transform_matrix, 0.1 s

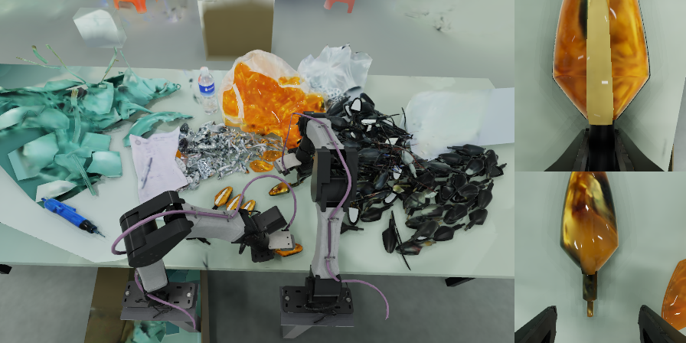R 409 -184 72, -10 15 -98, 89 45 -2, 54. L 142 -89 20, 4 -33 -94, -99 -13 0, 15. Camera -163 -43 901, 57 0 -82, 3 -100 2
right matrix: -0.440 0.893 -0.098 0.409 0.880 0.450 0.153 -0.184 0.181 -0.019 -0.983 0.072; gripper: 0.054
left matrix: 0.121 -0.992 0.045 0.142 -0.935 -0.129 -0.331 -0.089 0.334 -0.002 -0.943 0.020; gripper: 0.015

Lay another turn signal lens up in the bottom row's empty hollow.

right matrix: -0.439 0.893 -0.100 0.408 0.880 0.450 0.153 -0.184 0.182 -0.020 -0.983 0.072; gripper: 0.055
left matrix: 0.177 -0.982 0.063 0.152 -0.927 -0.188 -0.325 -0.074 0.331 -0.001 -0.944 0.060; gripper: 0.000
